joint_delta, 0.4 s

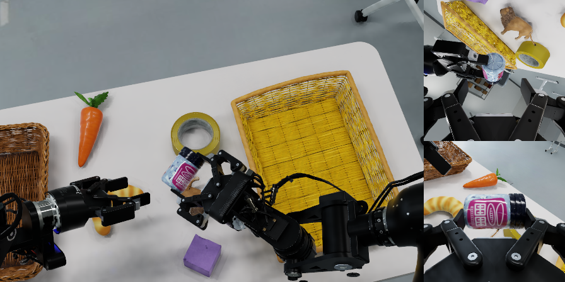R joints 69 -22 -19 94 -104 -14 -37, 452 -27 164, 74 55 -40, 66 -72 23, 81. L joints -52 35 -25 -72 -86 27 33, 426 69 189, 26 -86 -44, 69 48 -54, 80. Camera 66 -1 1107, 42 -8 -90, -19 -98 0

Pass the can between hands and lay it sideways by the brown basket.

R505517510499469528521460 L470456519543484509491501
